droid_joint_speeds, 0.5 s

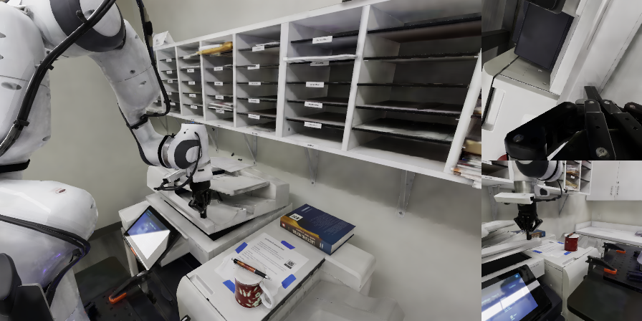R joints 37 16 -18 -138 5 154 87, 478 153 134, 2 -2 -100, 96 28 1, 0. Camera 11 -460 616, 70 63 -34, 67 -74 -1

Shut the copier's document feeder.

[-0.09, 0.14, 0.11, 0.01, 0.06, 0.13, -0.05, 1.00]
